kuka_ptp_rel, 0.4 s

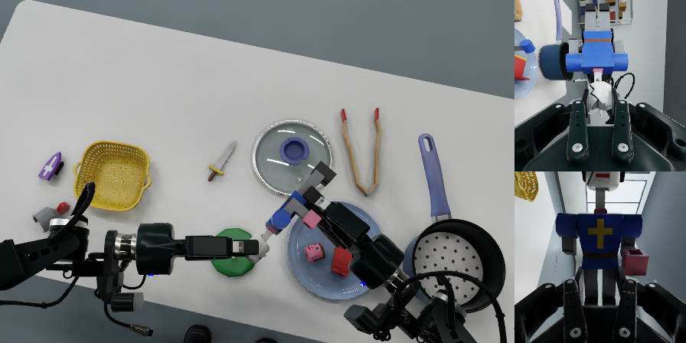R joints 13 -28 50 87 123 -25 -25, 387 -74 256, 53 84 9, -4 -8 100, 45. L joints -32 36 -24 -96 -131 28 20, 293 0 261, 20 -98 -6, -5 -7 100, 32. Camera 205 -28 992, 27 5 -96, 19 -98 0

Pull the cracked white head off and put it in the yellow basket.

R: PTP_REL {A1 -0.02, A2 -0.04, A3 -0.03, A4 0.06, A5 0.01, A6 0.02, A7 -0.02}
R: GRIP(0.3)
L: PTP_REL {A1 1.70, A2 2.11, A3 0.11, A4 -2.30, A5 0.97, A6 -0.70, A7 0.95}
L: GRIP(0.0)
